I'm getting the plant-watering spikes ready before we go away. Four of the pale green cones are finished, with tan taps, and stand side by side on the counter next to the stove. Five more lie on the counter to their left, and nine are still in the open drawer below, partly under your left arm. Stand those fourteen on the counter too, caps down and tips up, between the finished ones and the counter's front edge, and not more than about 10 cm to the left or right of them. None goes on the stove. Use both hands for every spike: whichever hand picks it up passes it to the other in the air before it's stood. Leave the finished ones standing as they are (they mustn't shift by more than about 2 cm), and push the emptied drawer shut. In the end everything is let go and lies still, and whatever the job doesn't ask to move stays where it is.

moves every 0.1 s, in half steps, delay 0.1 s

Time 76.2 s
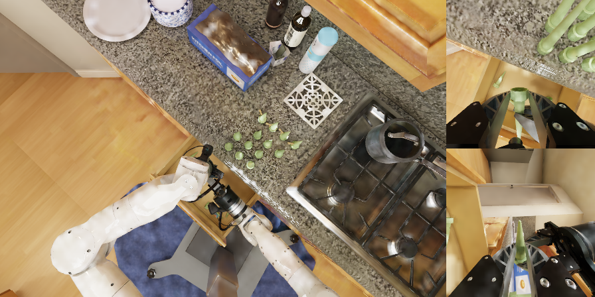C581 R483729269430486571512401493016e577698164 L486730274510598518594497466031e416660217

L501500498498500499514
L503500500498500499514
L500486494498500499511
R498496499 L494472492
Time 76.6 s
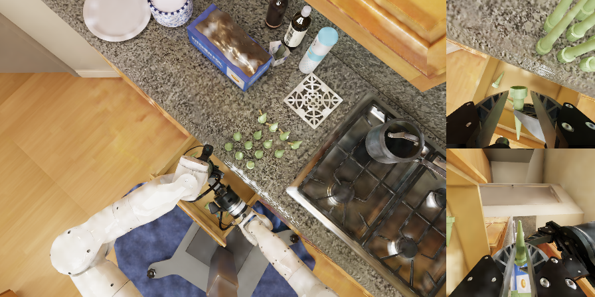C581 R484730269431487571512401493016e577698164 L487730273511598517594496466042e415659216

R519492493 L488462471498502496500
R543486487 L486456449497504495500
R582474473 L488478434497504495500
R602460453499500502490 L496502428497506495500
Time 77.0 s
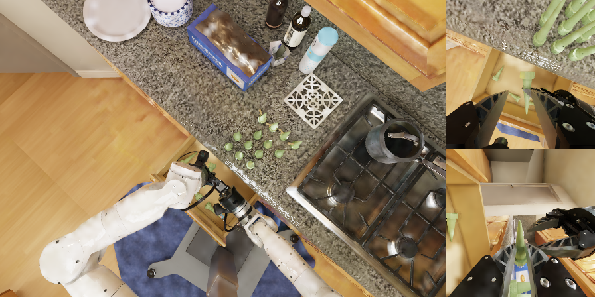C581 R491728267431487571512401493016e583697160 L484723265514598514593492465043e411657212

R599458456484512518490 L502526425494506495500
R581460462470520538490e563504415 L508540427494504495500
R564462466465522546490e544516416 L511552433494504495500
R567466478462526547490 L517556438494504495500
